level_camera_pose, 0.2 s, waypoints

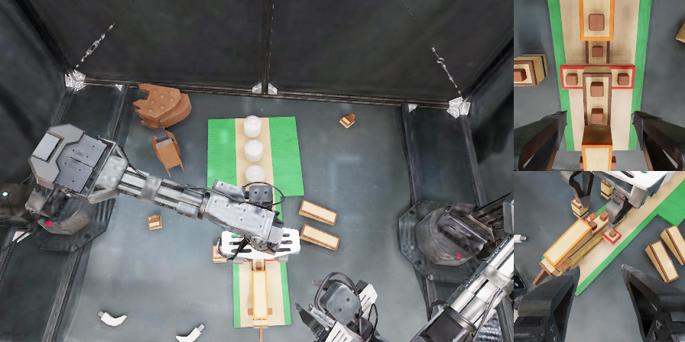R 111 714 77, -58 61 54, 68 -1 74, 47. L 16 762 163, 0 100 1, 100 0 4, 61. Camera 867, 1 90 44, 100 -1 0
R528679269442561554568499574047 L504691291500600501600500504061

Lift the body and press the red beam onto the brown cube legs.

R528678269443562554568499573047 L504695290499600501600501505062
